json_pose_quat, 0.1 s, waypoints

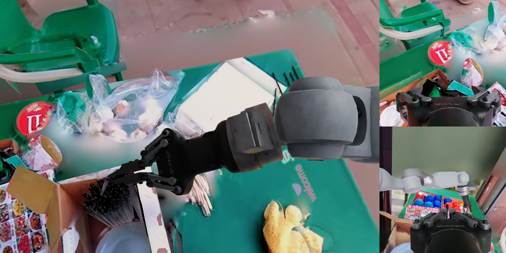R 361 174 530, 12 90 -41, 96 -1 26, 5. L 666 567 158, 49 -31 -81, -50 -87 3, 102. Camera 163 106 1020, 46 -11 -88, -23 -97 0
{"right": {"position": [0.361, 0.174, 0.530], "rotation": [0.294, -0.545, -0.639, -0.456], "gripper": 0.005}, "left": {"position": [0.666, 0.567, 0.158], "rotation": [0.094, 0.921, -0.242, 0.292], "gripper": 0.102}}

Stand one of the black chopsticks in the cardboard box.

{"right": {"position": [0.362, 0.186, 0.530], "rotation": [0.292, -0.553, -0.639, -0.448], "gripper": 0.002}}
